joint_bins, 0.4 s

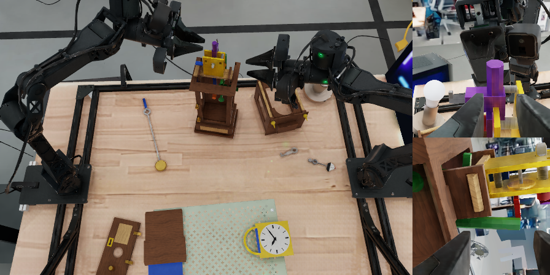R joints -41 74 52 12 -27 -85, 214 -95 321, 23 96 -16, 21 11 97, 34. L joints 47 98 92 -10 57 14, 234 35 394, -20 -97 -16, -98 20 0, 18. Camera -287 1 1009, 41 3 -91, -1 -100 -4

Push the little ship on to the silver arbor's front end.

144 106 117 81 169 154 110 140 119 123 118 140 135 52
